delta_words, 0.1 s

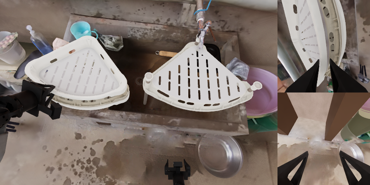R 230 1023 -27, 10 62 78, 99 -16 0, 89. L -302 553 217, 24 76 60, -34 65 -68, 29. Base. Camera 677, 2 93 36, 100 -2 0

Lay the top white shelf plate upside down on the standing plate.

R right 0 L right 3 down 1 away 1 tipaway 0 open 1 B500500500
